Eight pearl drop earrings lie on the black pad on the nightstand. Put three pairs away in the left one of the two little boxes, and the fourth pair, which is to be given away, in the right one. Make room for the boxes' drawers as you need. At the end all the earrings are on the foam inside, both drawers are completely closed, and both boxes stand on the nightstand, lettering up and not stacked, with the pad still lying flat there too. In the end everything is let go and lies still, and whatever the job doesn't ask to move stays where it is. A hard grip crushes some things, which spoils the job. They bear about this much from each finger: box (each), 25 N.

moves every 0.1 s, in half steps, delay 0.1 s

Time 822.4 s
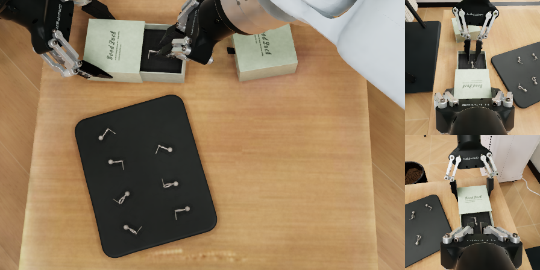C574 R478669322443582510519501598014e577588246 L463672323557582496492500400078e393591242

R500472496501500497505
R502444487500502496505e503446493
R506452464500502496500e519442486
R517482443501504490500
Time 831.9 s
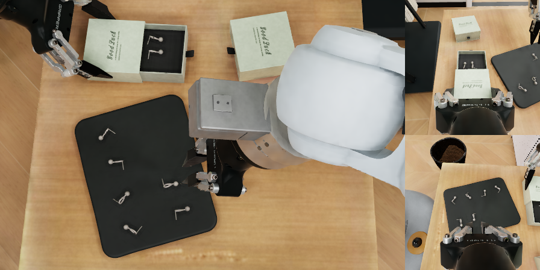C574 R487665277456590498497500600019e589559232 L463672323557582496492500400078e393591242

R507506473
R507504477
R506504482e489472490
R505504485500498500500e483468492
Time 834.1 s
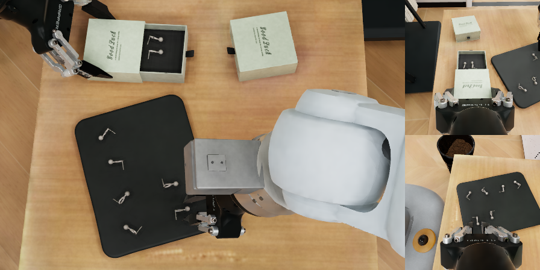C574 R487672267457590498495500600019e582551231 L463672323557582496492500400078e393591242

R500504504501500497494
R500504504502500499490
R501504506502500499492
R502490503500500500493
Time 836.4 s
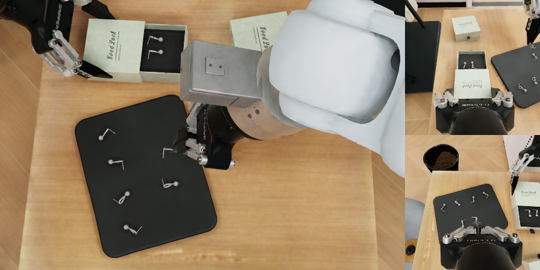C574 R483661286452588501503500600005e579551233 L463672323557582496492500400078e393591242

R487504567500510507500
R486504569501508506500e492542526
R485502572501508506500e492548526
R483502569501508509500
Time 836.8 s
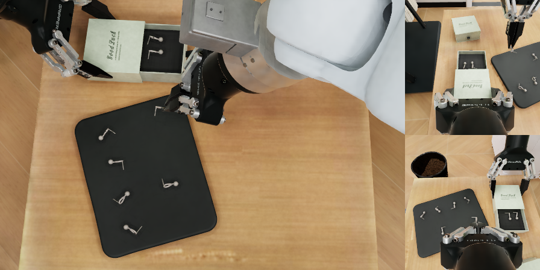C574 R480661302448585505510500600005e576558238 L463672323557582496492500400078e393591242

R486504562500508507500
R486506562501508506500
R487506552502506503500
R492510540500506504500
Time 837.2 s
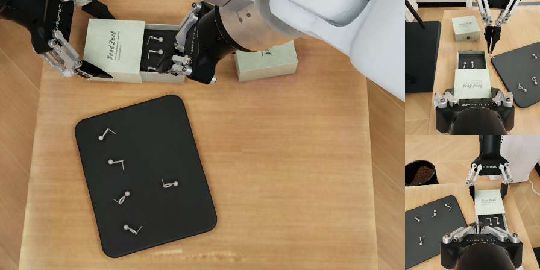C574 R478662314445583508515500599005e573565242 L463672323557582496492500400078e393591242

R492512526e498534513
R496518516e502532511
R495520508
R500524504
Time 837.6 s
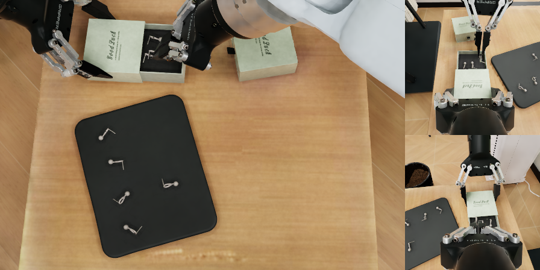C574 R477664317443582509516500599005e572569244 L463672323557582496492500400078e393591242

R498522501
R498522501
R499520503
R500518500e507520503
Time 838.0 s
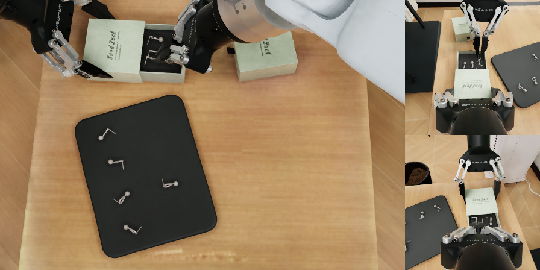C574 R477667317443582509516501599005e572572244 L463672323557582496492500400078e393591242

R500512500502500499514e508518502
R498504501501502502510
R500502500500500500507
hold
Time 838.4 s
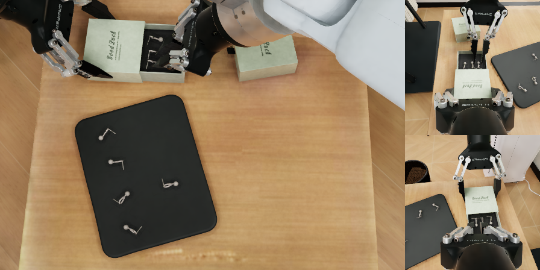C574 R477668317443582510517500599014e573573245 L463672323557582496492500400078e393591242

R499478498500496500505
R499454498500494500505
R483456480502480499500
R468476459502468499500
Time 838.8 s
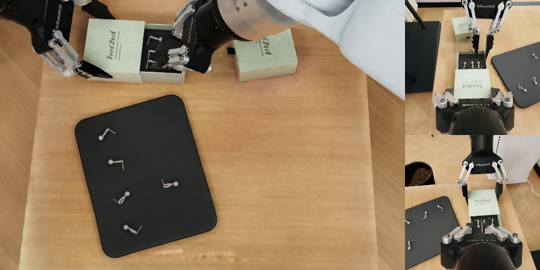C574 R477664316443582506512501599018e573572244 L463672323557582496492500400078e393591242

R458494443500462500500e482514509
R462500446500462500500e484524512
R471500468499480503500
R475508471501482502500
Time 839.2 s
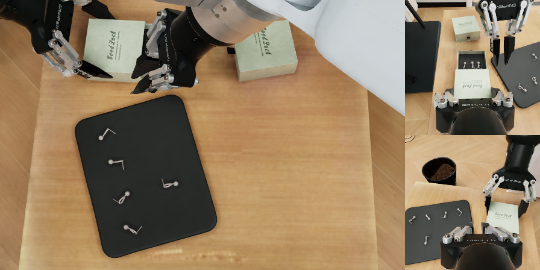C574 R470662305443582493487500599019e569573246 L463672323557582496492500400078e393591242

R477516467500476500500
R475518463499476498500
R487514482500488500500e493524507
R492510486500490500500e500528507
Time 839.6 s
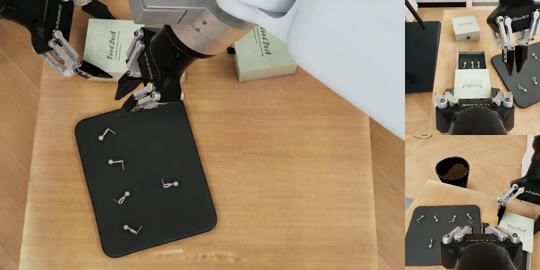C574 R465664299445582484472500596019e565575247 L463672323557582496492500400078e393591242

R488508484498488501500
R485508483500488500500
R487510487500490500500
R490508487500492500500e498520504
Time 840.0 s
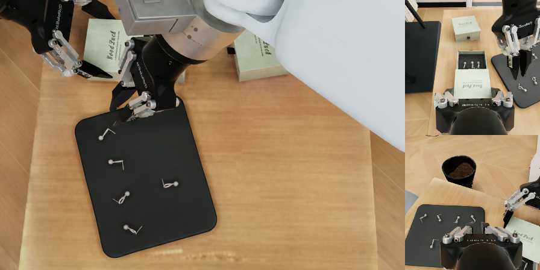C574 R463665296446582480465500594019e564578248 L463672323557582496492500400078e393591242

R491508489500492500500e500524504
R489504486499492503500
R492506491501492502500
R493506493
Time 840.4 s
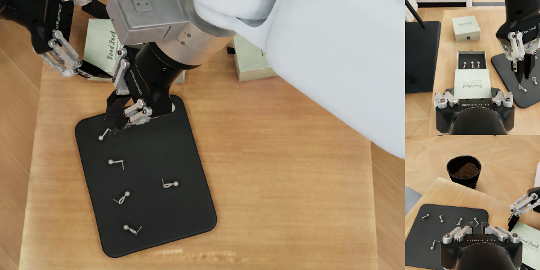C574 R462667294447582477460500592019e564581249 L463672323557582496492500400078e393591242

R495504496
hold
hold
R492514498
R484524493
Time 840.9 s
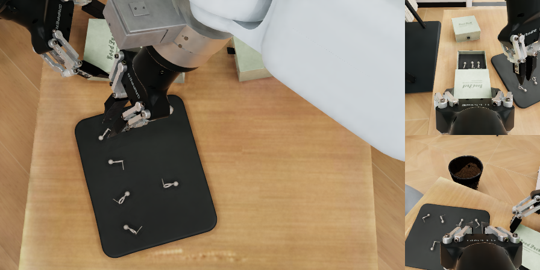C574 R462667293447582477459500591019e563581249 L463672323557582496492500400078e393591242

R485526491
R489522493
R491516494e499528503
R494512494e504528502
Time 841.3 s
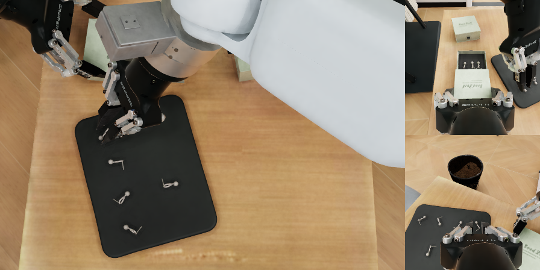C574 R459672292448582477459499591019e562584250 L463672323557582496492500400078e393591242

R492504495
R498506497
R499504498499500498494
R500504500499500498494
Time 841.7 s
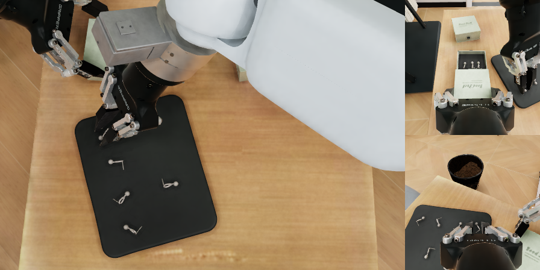C574 R458672292448582477459500591018e562587250 L463672323557582496492500400078e393591242

R500504500500500500491e504518500
R502504499500502500492e509520499
R500490500498502501494
R501478502500500500495
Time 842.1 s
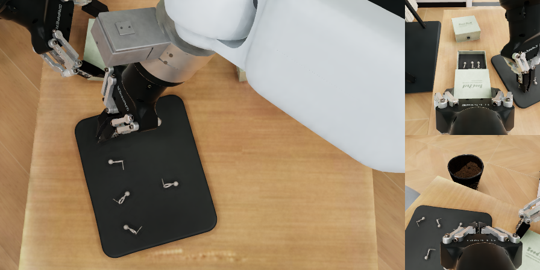C574 R458672291448582476459500591005e563588250 L463672323557582496492500400078e393591242

R504458507
R506444510
R505462509
R502484508500500500504e504506500
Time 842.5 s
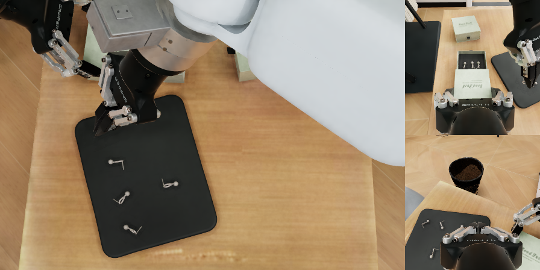C574 R458665292448582477459500591005e563586250 L463672323557582496492500400078e393591242

R504498502e504512500
hold
hold
R513488518502510499500
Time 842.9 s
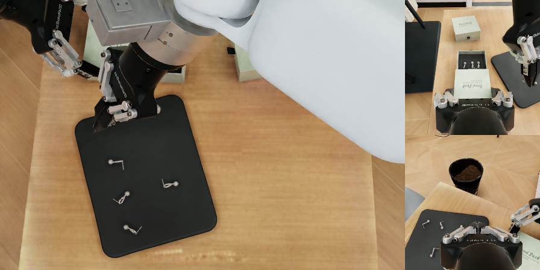C574 R459665293448582476459501591005e564586249 L463672323557582496492500400078e393591242

R525478534502520499500
R537480550501528502500
R542488557501534502500
R544496557500534500500
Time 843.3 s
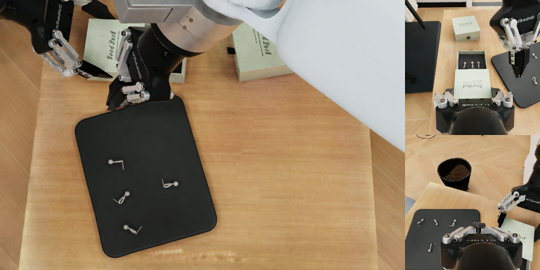C574 R464662301445582486475500597005e569585248 L463672323557582496492500400078e393591242

R541496552500532500500
R542498554500534500500e536516490
R544500553498534501500e533516489
R534502545498528501500
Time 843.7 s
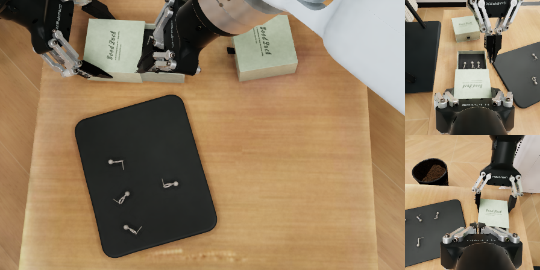C574 R473661313443582500500500600005e576587246 L463672323557582496492500400078e393591242

R529502536500522500500
R521504527500516500500
R517506520500514500500
R510510513500510500500e502488499
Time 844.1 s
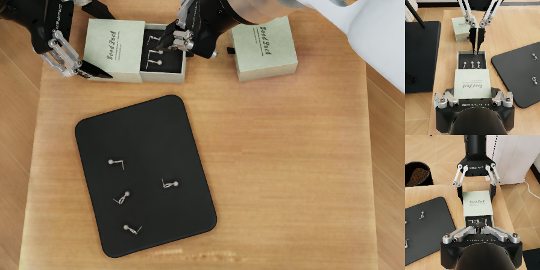C574 R479662321444582510517500599005e579588245 L463672323557582496492500400078e393591242

R506514506e499484498
R507520503
R501520502
R497520499
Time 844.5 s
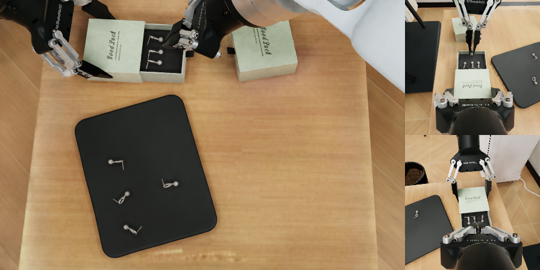C574 R480665322444582511519500598005e579587245 L463672323557582496492500400078e393591242

R499520498
R499516498e492488502
R500514500e492482502
R504508502502500499514
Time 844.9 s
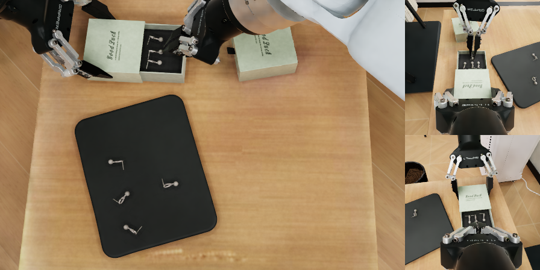C574 R480669321444582510519500598005e579587245 L463672323557582496492500400078e393591242

R501502502500500500510
R499500498500500500507
R500500500
R498476497500500500505e495468499
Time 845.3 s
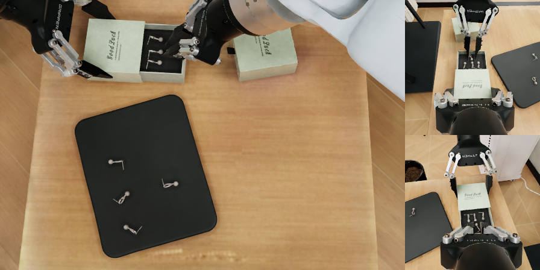C574 R480669321444582511519500598014e579585245 L463672323557582496492500400078e393591242

R498452497500500500505e495454496
R489458474502498496500
R476480442500496496500
R472492431500494496500
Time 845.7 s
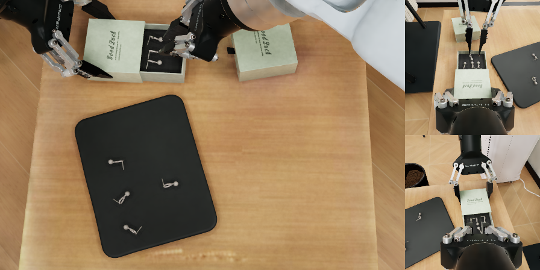C574 R479663318444582511520500598018e579579244 L463672323557582496492500400078e393591242

R472492435500496496500
R472494431e504462491
R472496431500496496500e498456489
R481508434500496493500
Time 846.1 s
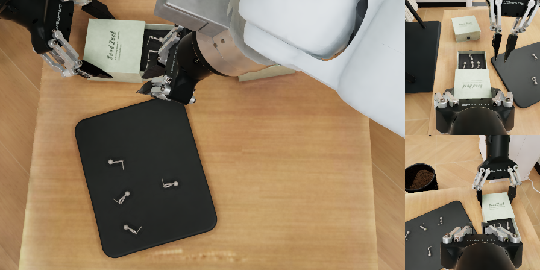C574 R473662305446584510518501598018e581575242 L463672323557582496492500400078e393591242

R475512436500496496500
R476514437e491472496
R483508457e484462496
R492510467501496495500
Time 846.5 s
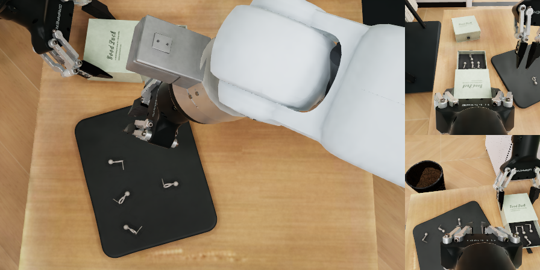C574 R469664293448585508517501598018e581571241 L463672323557582496492500400078e393591242

R492510472
R488508470
R489506474e476462496
R489504478499498498500e469452495
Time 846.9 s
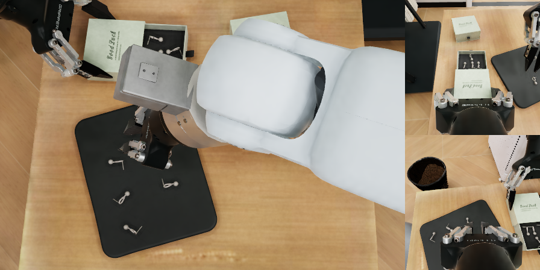C574 R467666288449585508516501599018e579567241 L463672323557582496492500400078e393591242

R501506486503498493500
R497504488
R494504483
R492504484e479474496
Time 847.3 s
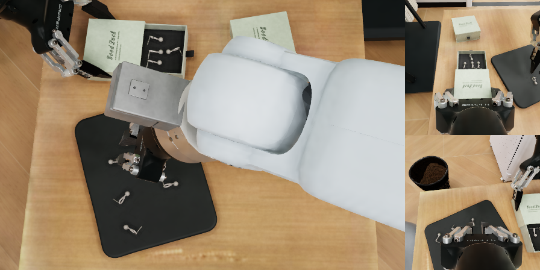C574 R466667285450586508516500599018e575561240 L463672323557582496492500400078e393591242

R494502487e474468495
R502502496
hold
hold
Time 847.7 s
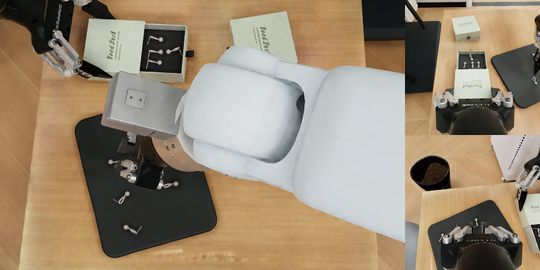C574 R465667283450586508516500599018e573558239 L463672323557582496492500400078e393591242

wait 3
R491512501
R483524503
R483528503
R488522503
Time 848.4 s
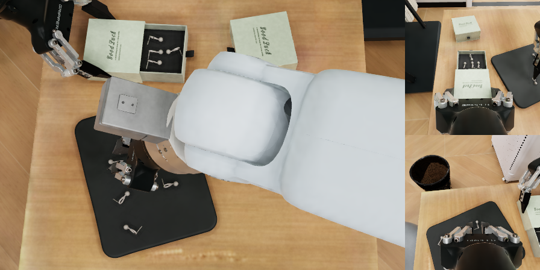C574 R463670283450586508515499599018e571559241 L463672323557582496492500400078e393591242

R495516503
R497512502
R498510504e488498503
R498508501e488496503
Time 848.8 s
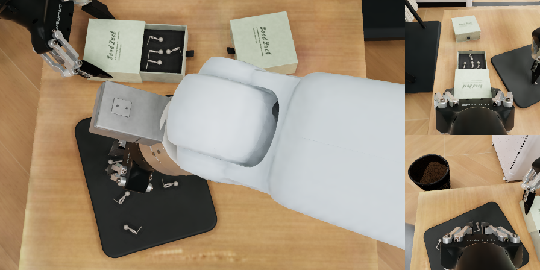C574 R461672283450586508516500599018e569561242 L463672323557582496492500400078e393591242

R501504502499500498494
R501504502499500498494
R502504503499500498491
R505504504500500500492
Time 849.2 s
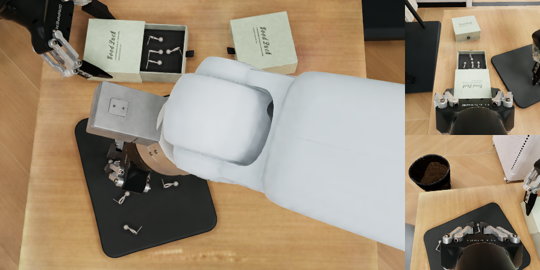C574 R461672283450586507515500599011e567560242 L463672323557582496492500400078e393591242

R505492504500502500494
R503478501500502500495
R502458503
R503444510
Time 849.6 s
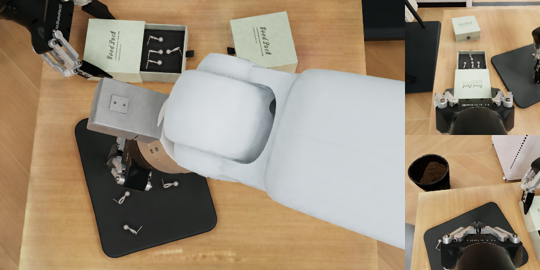C574 R462670284451587508516500599005e568559241 L463672323557582496492500400078e393591242

R502460511
R498482508500500500504
R500496500
hold
